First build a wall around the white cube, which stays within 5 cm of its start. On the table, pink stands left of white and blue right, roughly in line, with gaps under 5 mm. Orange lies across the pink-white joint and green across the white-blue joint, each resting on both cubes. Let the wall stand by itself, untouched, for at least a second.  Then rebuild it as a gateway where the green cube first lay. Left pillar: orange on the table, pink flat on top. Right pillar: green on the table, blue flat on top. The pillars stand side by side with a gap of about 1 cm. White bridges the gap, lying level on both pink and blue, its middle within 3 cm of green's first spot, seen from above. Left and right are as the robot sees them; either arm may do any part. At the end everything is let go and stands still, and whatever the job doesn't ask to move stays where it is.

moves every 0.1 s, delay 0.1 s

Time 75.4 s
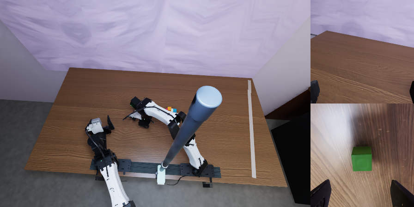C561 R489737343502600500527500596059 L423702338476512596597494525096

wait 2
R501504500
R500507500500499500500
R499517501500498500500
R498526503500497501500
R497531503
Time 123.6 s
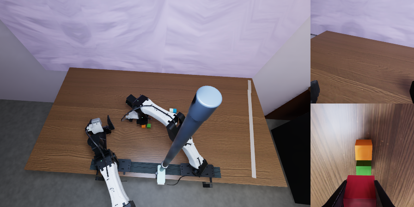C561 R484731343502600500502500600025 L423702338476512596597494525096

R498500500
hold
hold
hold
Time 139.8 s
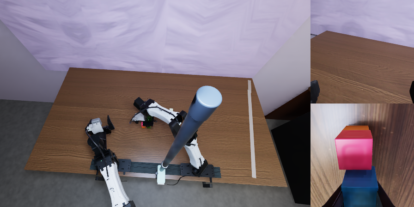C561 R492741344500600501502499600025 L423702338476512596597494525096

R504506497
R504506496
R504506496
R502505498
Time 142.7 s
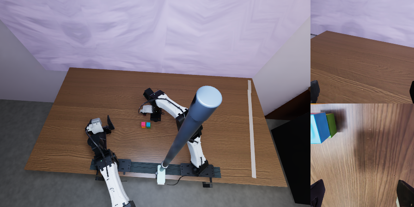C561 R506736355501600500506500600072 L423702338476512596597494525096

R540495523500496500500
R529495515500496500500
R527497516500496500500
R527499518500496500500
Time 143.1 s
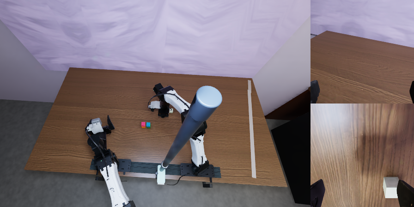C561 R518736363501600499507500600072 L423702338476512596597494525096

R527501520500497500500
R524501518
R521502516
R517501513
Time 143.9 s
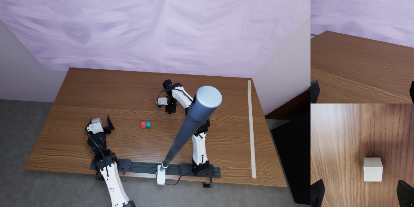C561 R529737370501600499505500600072 L423702338476512596597494525096

R510499509
R510499509
R510499508
R508499506
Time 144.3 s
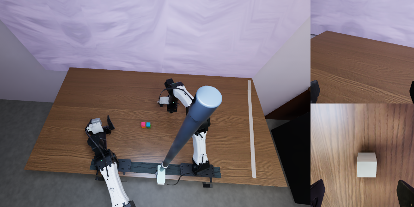C561 R531738372501600500504500600072 L423702338476512596597494525096

R506499504
R504498503
R503498503
R503498502
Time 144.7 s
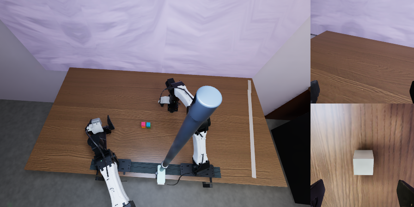C561 R533738373501600500504500600072 L423702338476512596597494525096

R503499501
R502499499
hold
hold
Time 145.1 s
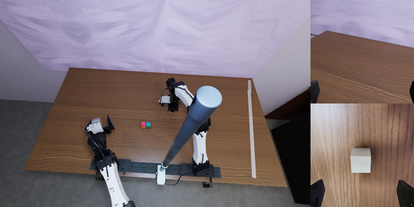C561 R533738374500600500503500600072 L423702338476512596597494525096

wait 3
R500503500
R500507500
R499517500
R499527500
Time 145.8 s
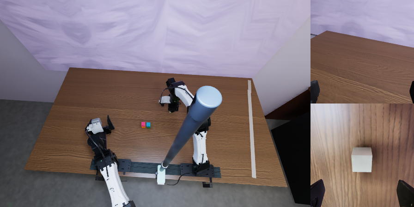C561 R533738374501600500503500600072 L423702338476512596597494525096

R500535499
R500537499
R499529501
R498521503
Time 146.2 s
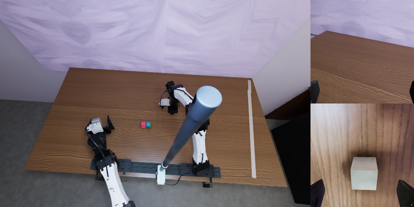C561 R534746373501600498503502600072 L423702338476512596597494525096

R498513503502501501483
R499509501501501500483
R499507499500501500490
R500507498
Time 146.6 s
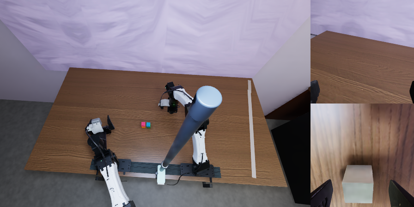C561 R533749374501600500503500600056 L423702338476512596597494525096

R500507498
R500506498
R500506497500500500478
R500505497500500500479
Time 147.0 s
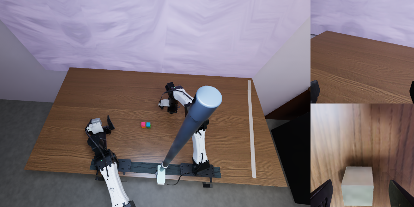C561 R533750374501600500503500600051 L423702338476512596597494525096

R500502499500501500489
hold
R500498502
R500498501
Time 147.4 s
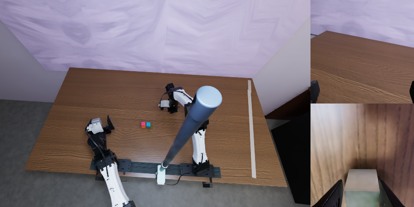C561 R534751373501600499504501600035 L423702338476512596597494525096

R499498501500500500465
R499499501500500500465
R500499501500500500477
R500499501500500500477
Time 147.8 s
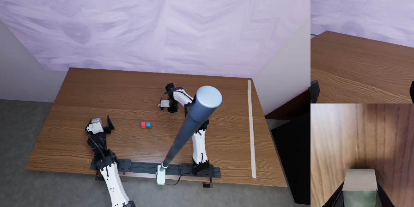C561 R534751373501600500504500600024 L423702338476512596597494525096

R500499501500499500477
R498496503501499501490
R498492506502499501490
R497482506503500501490
R496472505
R491463496
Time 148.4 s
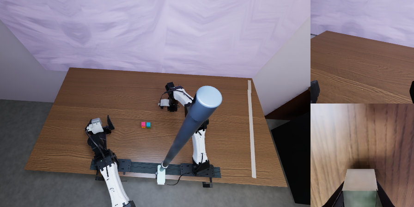C561 R533749375501600501504499600024 L423702338476512596597494525096

R485456489
R477458477
R469460470501499501490
R469464470
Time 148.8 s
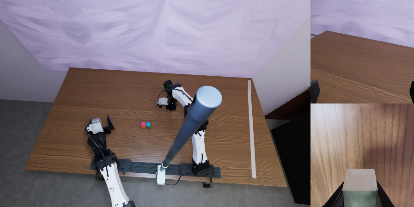C561 R528742373501600501504499600024 L423702338476512596597494525096

R470471468500500501490
R472478465
R472481463498501499490
R480483471
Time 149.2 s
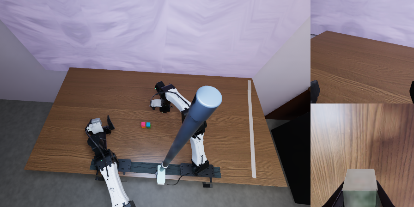C561 R517736365501600501502499600025 L423702338476512596597494525096

R480480473
R478478473
R472476470
R478478476501501501490
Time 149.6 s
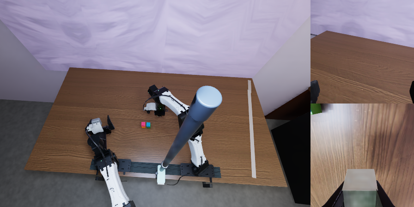C561 R509735358503600499502501600025 L423702338476512596597494525096

R476477477
R476475480502502502490
R474475479502502503490
R477478480
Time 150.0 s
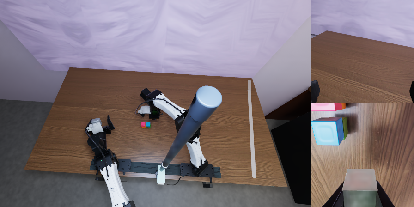C561 R501732351503600499502501600025 L423702338476512596597494525096

R481481481
R485482485
R487483488
R488485489
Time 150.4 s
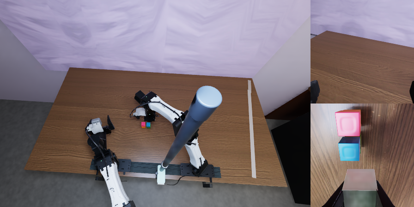C561 R495729346503600499502501600025 L423702338476512596597494525096

R489486489
R490488490
R491489490
R491490491
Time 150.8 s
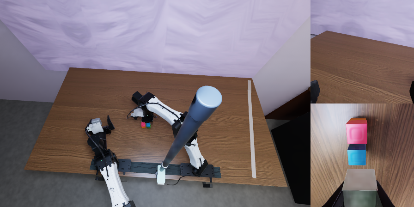C561 R492727344503600500503500600025 L423702338476512596597494525096

R491492491
R493493492
R495495494
R497496495
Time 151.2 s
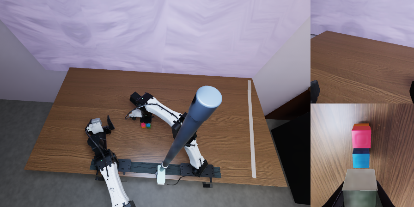C561 R489726343502600501503499600025 L423702338476512596597494525096

R498496496
R498496496
R498496496
R498496497
R497496497
R498496498
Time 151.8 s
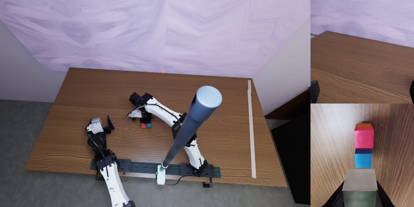C561 R489726342502600500503500600025 L423702338476512596597494525096

R499497499
R500498499
R500498500
R500498500
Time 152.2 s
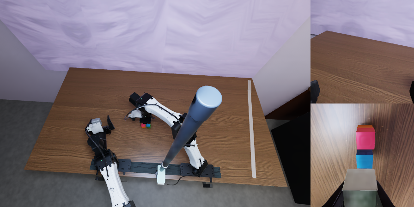C561 R489725342502600500503500600025 L423702338476512596597494525096

R500498500
R500498500
hold
R500498500
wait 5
R501502500
R502505499
R499515501
R497524503501500501490
R494529505
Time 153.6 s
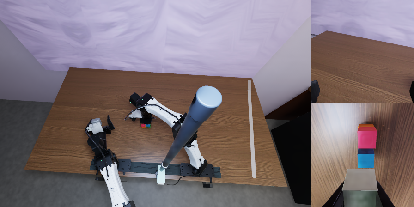C561 R489726342501600500503500600025 L423702338476512596597494525096

R494532506
R493527506
R494526505
R497524503
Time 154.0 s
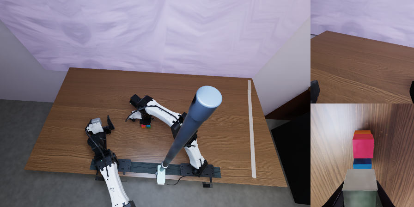C561 R488730343499600502503498600025 L423702338476512596597494525096

R499523501
R501522500498500497490
R502522499498500497490
R502522499498500497490
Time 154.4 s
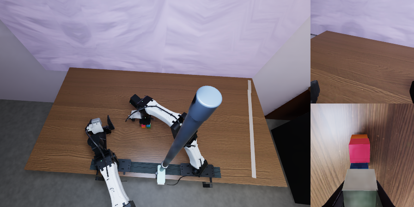C561 R487731344498600503503497600025 L423702338476512596597494525096

R502521499498500497490
R501519499498500497490
R501514499498500497490
R501508499
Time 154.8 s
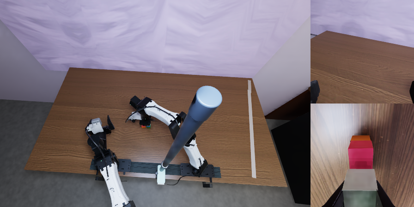C561 R488736343500600501503499600025 L423702338476512596597494525096

R501504500
R501503500
R501504500
R501504499
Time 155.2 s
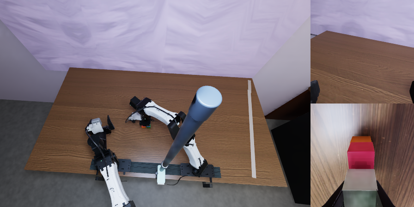C561 R488737343500600501503499600025 L423702338476512596597494525096

R501503500
R501502500499500499516
R501502500499500499516
R501502499499500499514
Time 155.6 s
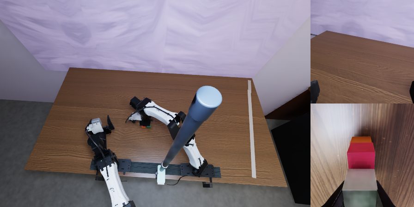C561 R488738343501600501503499600032 L423702338476512596597494525096

hold
hold
hold
R498495502501500500518
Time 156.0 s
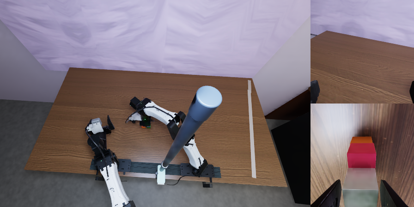C561 R488738343501600500503500600039 L423702338476512596597494525096

R497492503502500501518
R493485506503500503510
R491480508504500504500
R494470506504500504500
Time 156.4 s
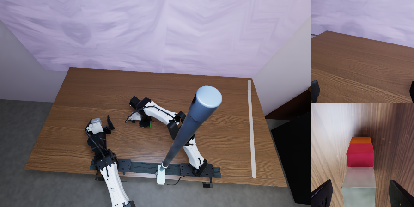C561 R487737344500600501503499600056 L423702338476512596597494525096

R499464503503500503500
R511462496501500501500
R519458492500500500500
R523460491500500500500
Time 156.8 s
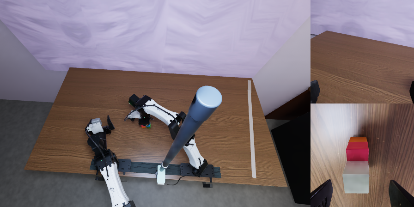C561 R487732344500600501503499600056 L423702338476512596597494525096

R523465492
R521474493501499500500
R520481494
R516485495500499499500
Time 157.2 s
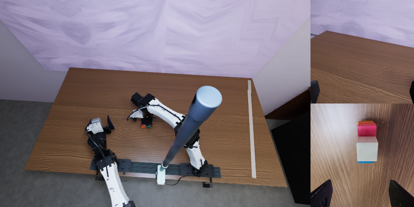C561 R491724341500600501503499600056 L423702338476512596597494525096

R515485496
R514484497
R515483497
R514483497501499501500
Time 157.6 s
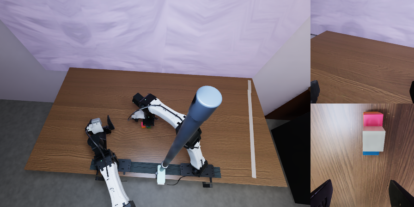C561 R494723339502600499503501600056 L423702338476512596597494525096

R512485498
R509487499
R507488500
R506488499
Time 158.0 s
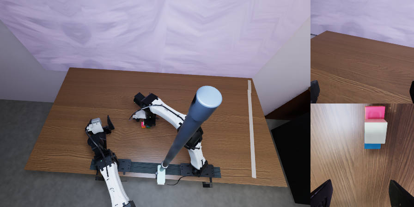C561 R496722339503600499503501600056 L423702338476512596597494525096

R506488500
R505490500
R503493500
R502498500
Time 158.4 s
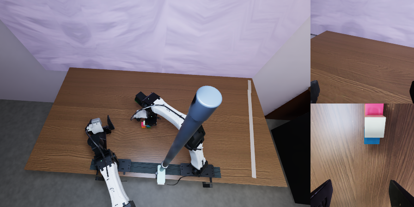C561 R497719339501600500502500600056 L423702338476512596597494525096

hold
R500502500
hold
hold
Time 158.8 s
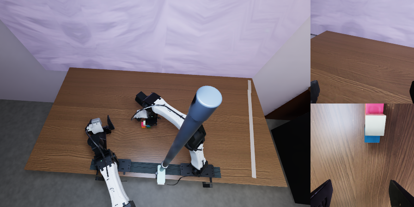C561 R497719339501600500502500600056 L423702338476512596597494525096

hold
hold
hold
hold
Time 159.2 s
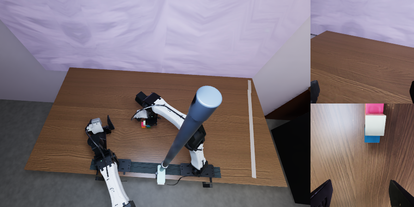C561 R497719339501600500502500600056 L423702338476512596597494525096

hold
hold
hold
hold
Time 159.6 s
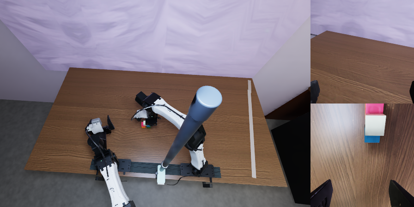C561 R497719339501600500502500600056 L423702338476512596597494525096

hold
hold
hold
hold
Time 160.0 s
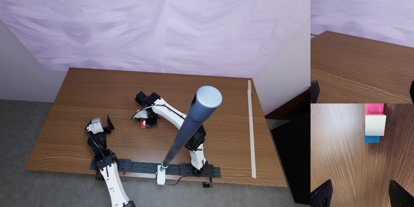C561 R497719339501600500502500600056 L423702338476512596597494525096

done
